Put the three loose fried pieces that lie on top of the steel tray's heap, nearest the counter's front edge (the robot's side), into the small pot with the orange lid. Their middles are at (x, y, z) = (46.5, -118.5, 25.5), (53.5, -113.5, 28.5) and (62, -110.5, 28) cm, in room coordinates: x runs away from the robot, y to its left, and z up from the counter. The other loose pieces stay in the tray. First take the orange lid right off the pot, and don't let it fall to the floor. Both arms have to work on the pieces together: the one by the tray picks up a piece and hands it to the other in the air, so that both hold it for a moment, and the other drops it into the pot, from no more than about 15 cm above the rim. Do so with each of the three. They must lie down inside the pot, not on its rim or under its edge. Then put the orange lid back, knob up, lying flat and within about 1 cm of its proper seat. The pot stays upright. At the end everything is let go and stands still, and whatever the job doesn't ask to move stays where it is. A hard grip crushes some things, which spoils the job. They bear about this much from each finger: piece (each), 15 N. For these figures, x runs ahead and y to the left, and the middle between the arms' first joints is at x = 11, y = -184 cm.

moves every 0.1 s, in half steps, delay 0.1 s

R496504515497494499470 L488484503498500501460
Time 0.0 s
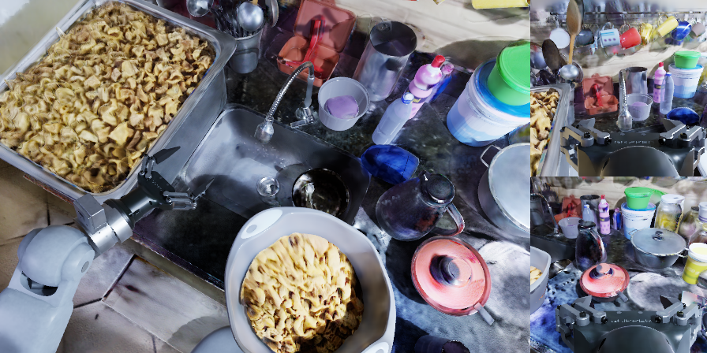C567 R627658211506556583600500493102e566625083 L467658326565526571573503432102e382666195

R494510529494486501470 L478468506495500504460
R489518553489474501479e593450525 L457442511494498507460e450454534
R487524568487468500494e616438541 L442428514494498507477e412394530
R483528583483462497500 L408440521492498510489
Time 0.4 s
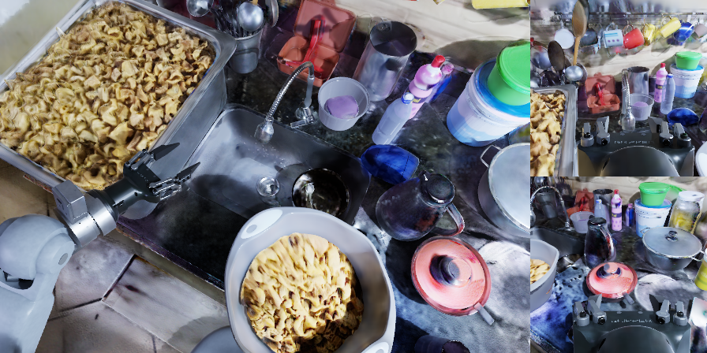C567 R625661221493561579600499509073e580619090 L460647327564530570573502432053e375657199

R483530592481456498500 L384456525488496512500
R484528598482454495500 L365474532488494512500e450386492
R486528599483456492500 L365494532486496513500e464402494
R484532598483456492500 L360506532485494511500
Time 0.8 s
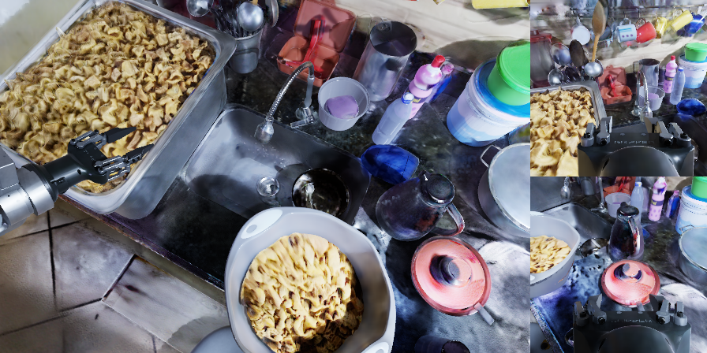C567 R621666240472571565591499540073e606612110 L436641331561542567573502432051e363635200

R484534598482456491500 L360508532487494510500
R487540596484456490500 L362512531487494510500e481418507
R487544594486456489500 L362512531487494510500e482408513
R489558586485458487500 L366528529485494511500
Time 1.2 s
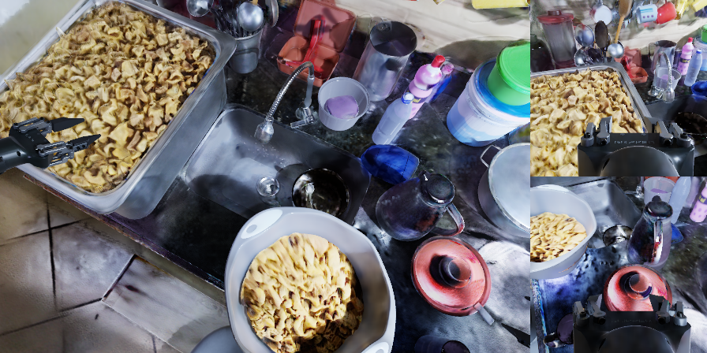C567 R617674259459579545573499568073e623608139 L410643337556553564575501434051e359621202

R490564582487458486500 L370540534487494510500
R491574566491472491500 L402558530488496508500
R494578554496486495500 L429570527490496507500
R500568529e499496555 L461564516492496506500
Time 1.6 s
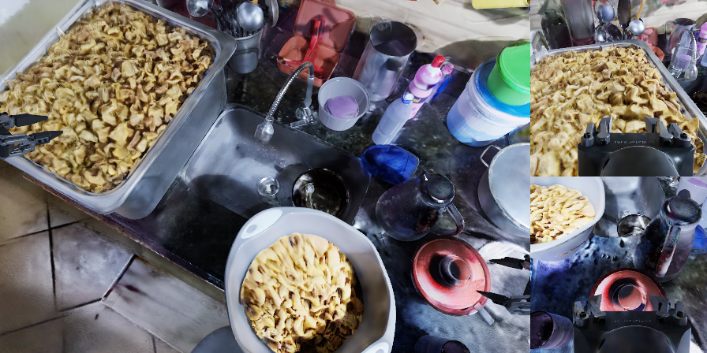C567 R614687274457584531557498582073e629607163 L390653343551561561576501435051e357613208

R498550519e500490538 L478546510493498503500
R503524507 L494524505
R501506502 L496510502
R500500500 L497504499
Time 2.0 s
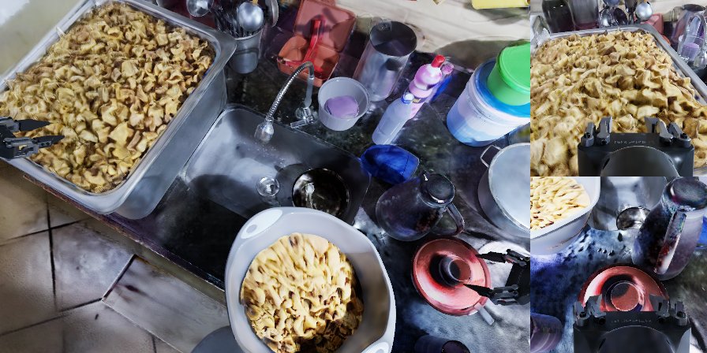C567 R614694276457585530556499583073e629607170 L388659344550563559577500436051e357613211

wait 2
R495522504 L506520504
R492542506 L514538511
R487554501498500501495 L518542511500500500495
R489550501498500501495 L515538508502500499495
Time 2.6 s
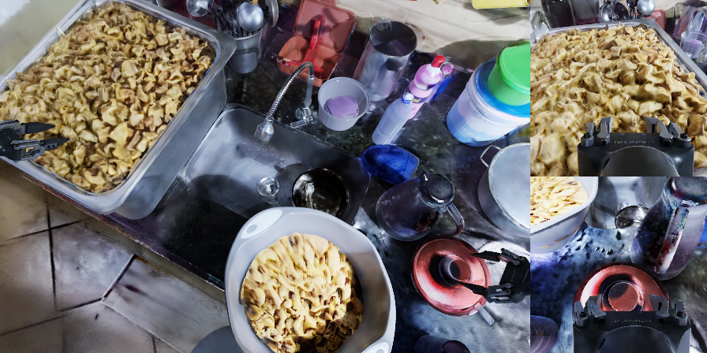C567 R613700277457585531556498583071e628608171 L389665346549564559577500436049e357613212

R493528499498500501494e500494513 L509520505502500499494
R497512497498500501494e500488509 L507504501500500500494
R504500498499500498494 L505498502500502500494
R501498502500500500494 L504498500500502500494
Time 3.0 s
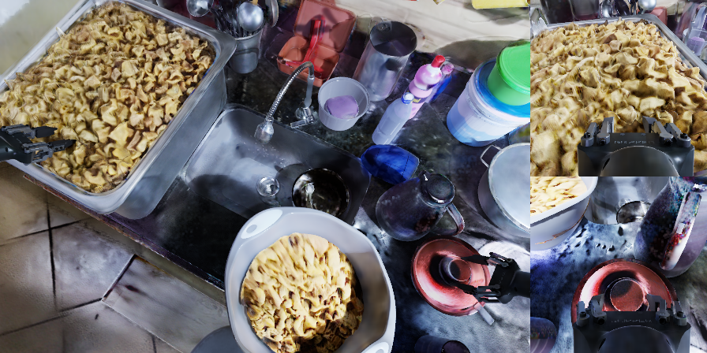C567 R612703277457585530557499582063e628608173 L390668346548564560577501437042e357614212

R500500500500500500494 L506498499499502498494
R500500500500500500494 L506498499499500498494
R500500500500500500494 L506498499500500500494
R500500500500500500494 L502500499500500500494
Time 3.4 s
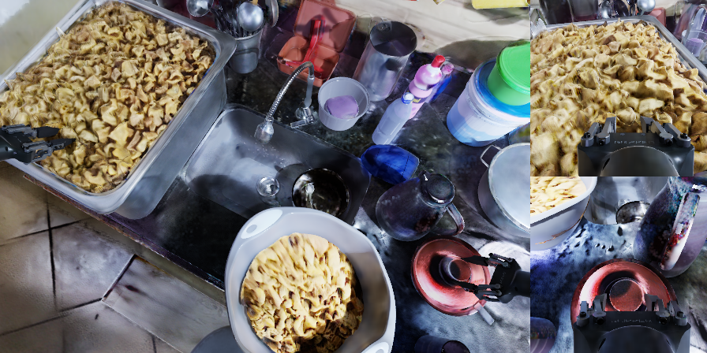C567 R612703277457585530557499582056e628608173 L391668346549563560577500436035e357614212

R500500500500500500494 L498500501500500500494
R500500500500500500494 L496500502500500500494
R500500500500500500494 L498500501500500500494
R500500500500500500494 L498500501500500500494
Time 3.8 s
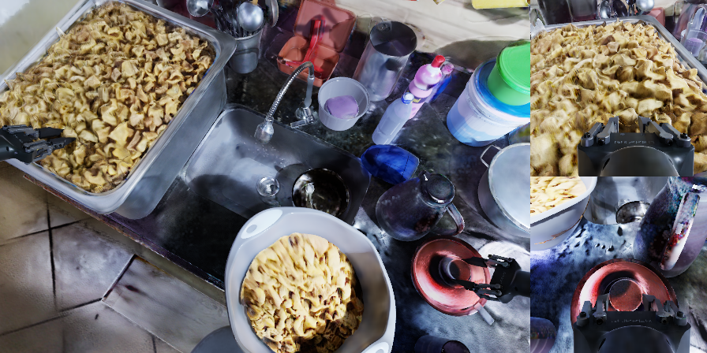C567 R612703277457585530557499582050e628608173 L391668346549563559577500436029e357614213

R500500500500500500495 L498500501500500500494
R500500500500500500495 L498500501500500500495
R500500500500500500507 L500500500500500500495
L500500500500500500507
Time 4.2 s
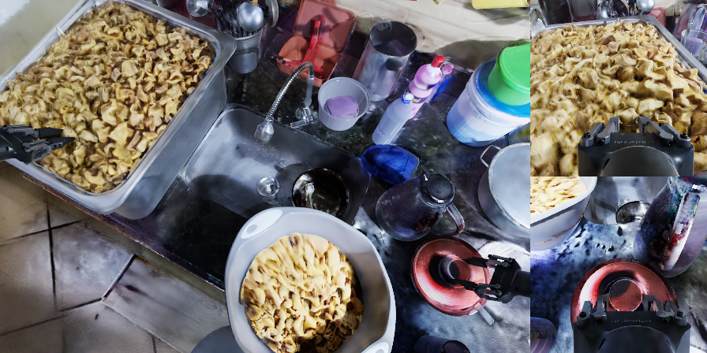C567 R612703277457585530557499582050e628608173 L390668346549563560577500436029e357614213

hold
hold
hold
R500488500 L500482500
R499478498 L500464500
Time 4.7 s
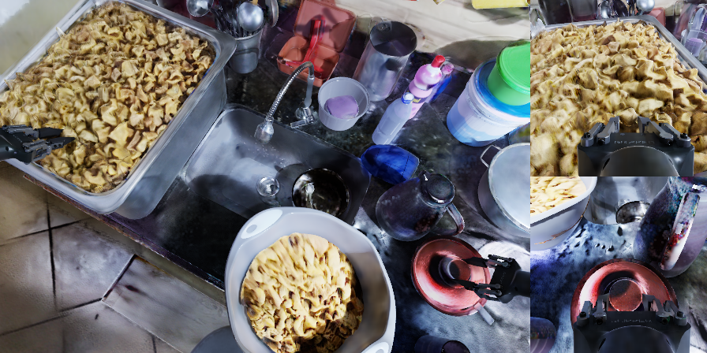C567 R612703277457585530557500583050e628608172 L390667346549564559577500436029e357614213

R506460484 L506434499503502501500
R514448469 L514414496504504500500
R534452445 L552406489512518501500
R545460426 L584414481517532503500
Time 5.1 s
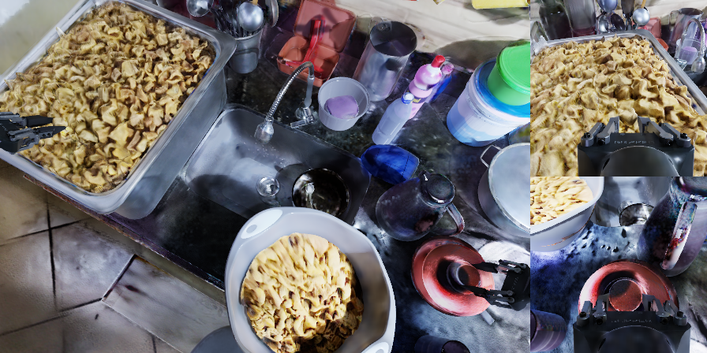C567 R615695270456585530556500583050e628606165 L394651345552561559573503432029e357613213

R562474414 L614444474521540501500
R570484408 L626470472522542501500
R573494405 L634486466522542501500
R574496402 L636488465522542501500e502526523
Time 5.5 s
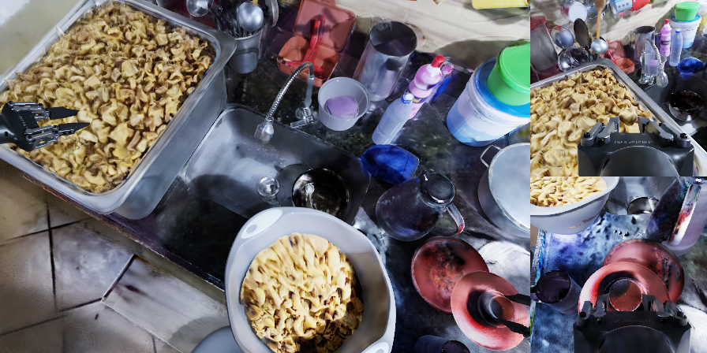C567 R628691251456585530556500583050e627605150 L419642340568553551550516415029e357614215

R552500394 L636490465522542499500e501526530
R536504388 L637488467522542496500
R508528393 L634488466522540496500
R488548404 L632488465522540496500
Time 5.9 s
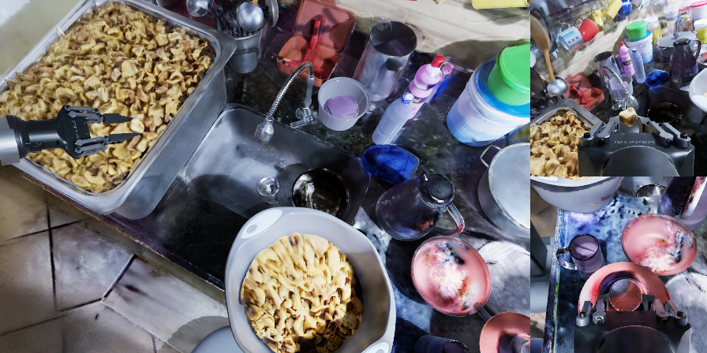C567 R636694229457585531557499582050e623607136 L446640333582545536524531408029e357617222

R483574435 L632488465523540494500
R487592462 L631490468523538494500
R492584482 L632490465521538493500
R497570488 L632488465522538490500
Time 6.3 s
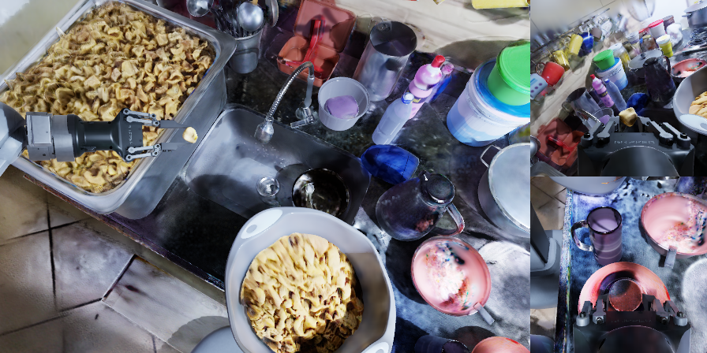C567 R633710220457585531557499582050e621609130 L473638327592536518500546411029e359615236

R498546496 L628490467522536490500
R498532496 L628490467520536491500
R500522500 L614490471517532490500
R498516501 L597494477515526489500
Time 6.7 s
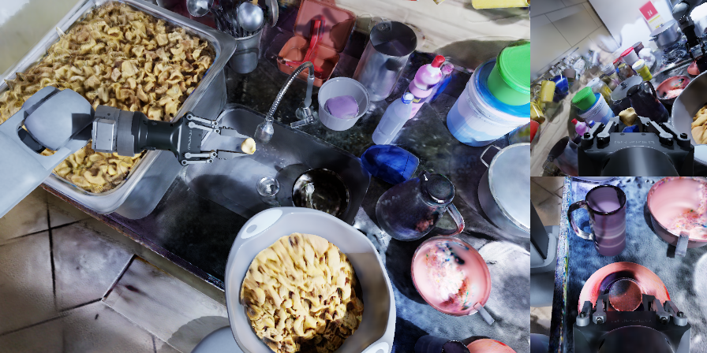C567 R633717220457585530557499582050e622609133 L499634320596527498482560422029e365611253

R497508499e504490509 L568500486510518493500
Re503490507 L550500490506514495500
L523500498503506497500
R502498504 L504504500
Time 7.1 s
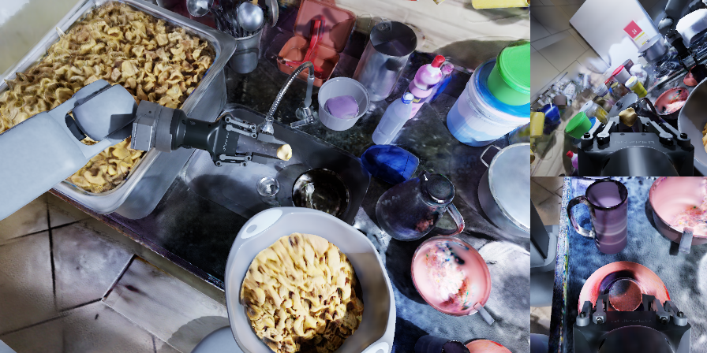C567 R633718219457585530557500582050e623608135 L510634317597523489477565428029e370609264

R502498504
hold
hold
hold
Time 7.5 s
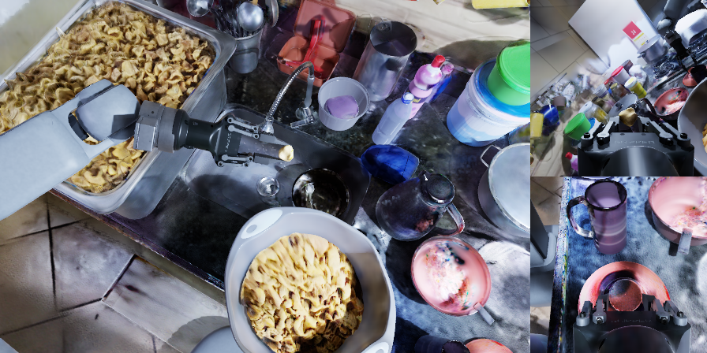C567 R633718219457585530557500582050e623608135 L510634317597523490477565428029e371608264

hold
hold
hold
R500500500500500500517
R500500500500500500517
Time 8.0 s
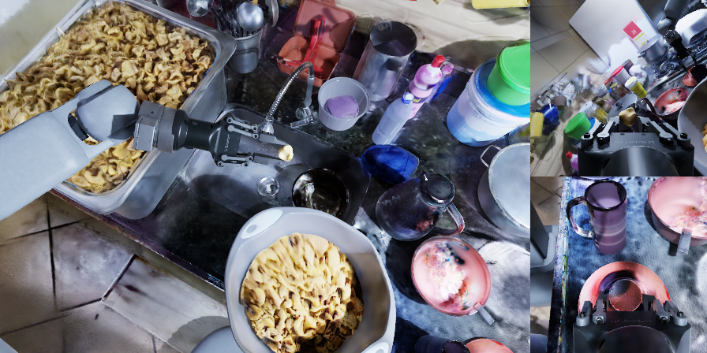C567 R633718220457585530557499582053e623608135 L510634317597523490477565428029e370608264

R500502500500500500513
hold
hold
hold
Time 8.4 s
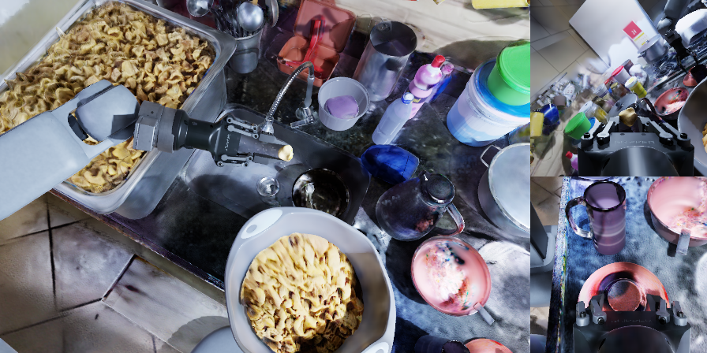C567 R633718220457585531557499582066e623608134 L510634317597523490477565428029e370608264

hold
R499480503
R498458505
R499422518
R500400524
R486382542
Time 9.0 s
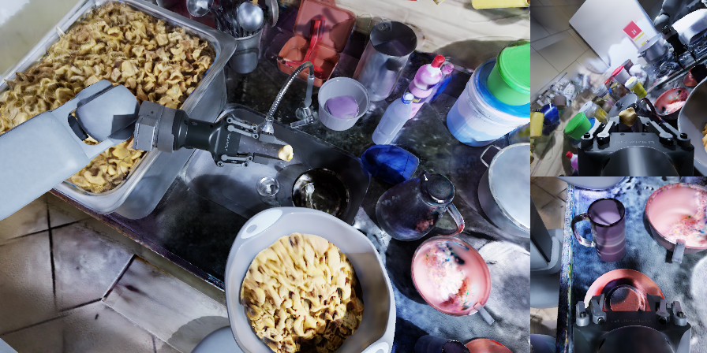C567 R633705221456585529557501582066e622608131 L510634317597523490477565428029e370608264

R473376550
R447384562506504508500
R434398571507508519500
R419420573505512531495
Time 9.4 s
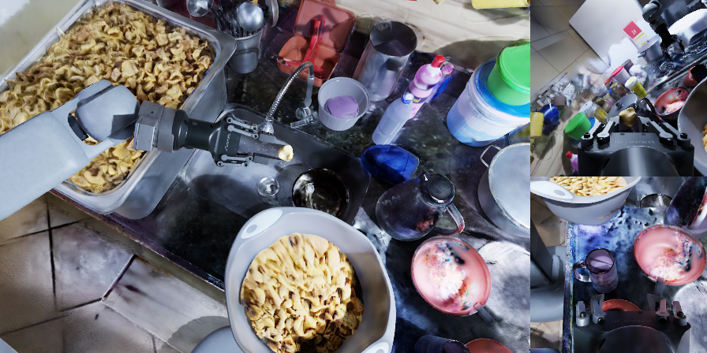C567 R623682233451581533560504580066e621607130 L510634317597523490477565428029e370608264

R411430579507514534495
R406448577503514536494
R398458576502512537494
R396464575500510538494
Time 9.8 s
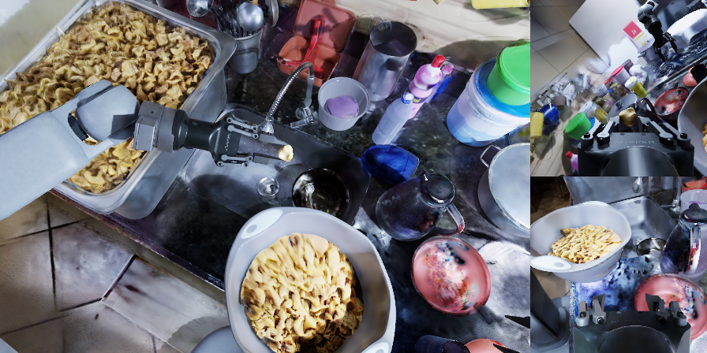C567 R604669250436564543566518573059e623605136 L510634317597523490477565428029e370608264

R396464575499510540494
R394464576497508541494
R395466573496506539495
R393466574496504539500
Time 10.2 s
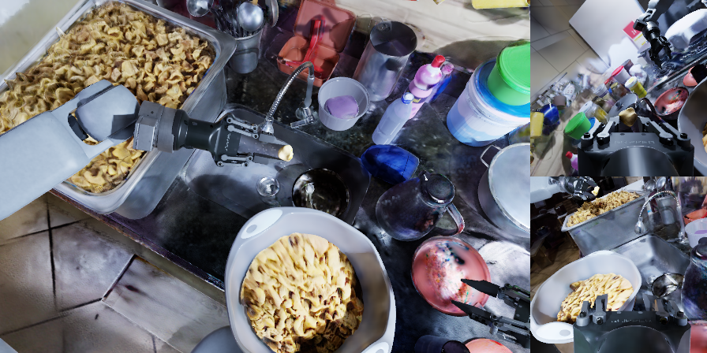C567 R583660267423542548563538568052e626604147 L510634317597523490477565428028e370608264

R393464574495504542500
R393466574495502542500
R393466574494500540500
R393464574493498541500
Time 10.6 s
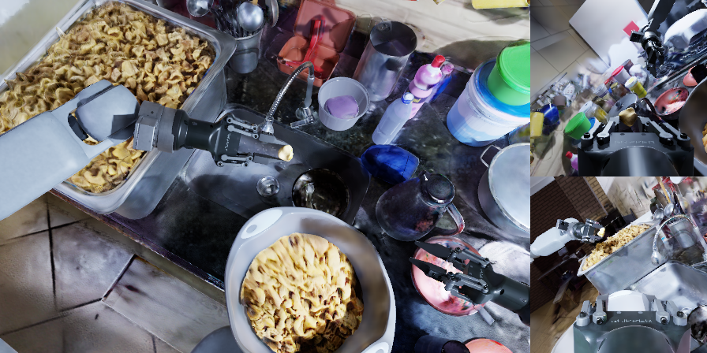C567 R562652283415518550550558564051e628607163 L510634317597523490477565428028e370608264

R394462576493496543500
R394466576495496542500
R394468576494496540500e479520620
R393466574493494536500e470512624
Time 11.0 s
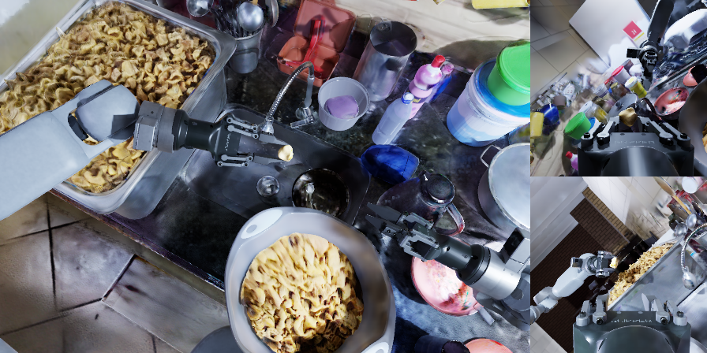C567 R541643300413492549528573562051e626612184 L510634317597523490477565428028e370608264

R390470571493492532500
R401472562498494519500
R409480551499496507500
R436480538e470474563
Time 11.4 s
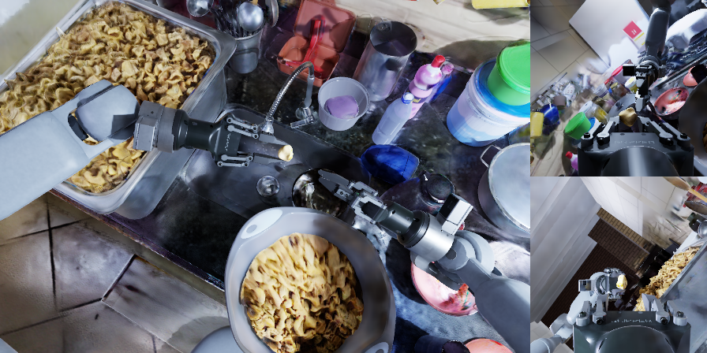C567 R521637313413481546515579560051e620614204 L510634317597523490477565428028e370608264

R451486523e475466551
R476498509
R493498503
hold
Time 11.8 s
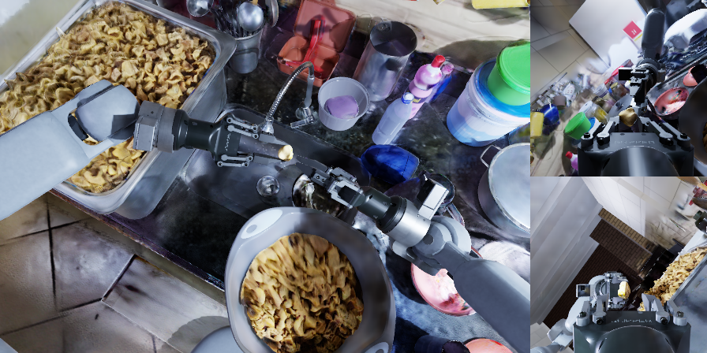C567 R514636316413480545514579560051e616611211 L510634317597523490477565428028e370608264

hold
R482494508500500500495
R464490517500500500495
R455486517503500501494
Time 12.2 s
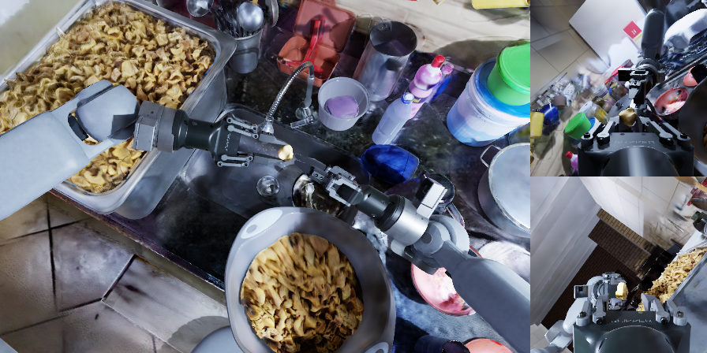C567 R511635318413481546514579560047e615610213 L510634317597523490477565428028e370608264

R461486516503500501494e477478535
R477494508500500500494e484478523
R489500501501498497494
R500502500500500500494
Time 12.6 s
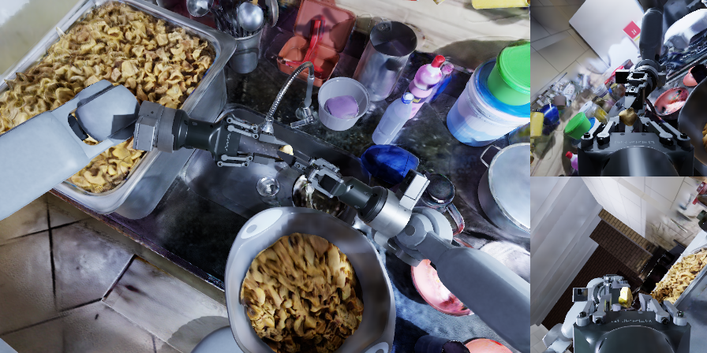C567 R506633320414480546514578561040e612608217 L510634317597523490477565428028e370608264

R500502500500500500494
R499500498500500500494
R499500498500500500494
R499500498500498500494
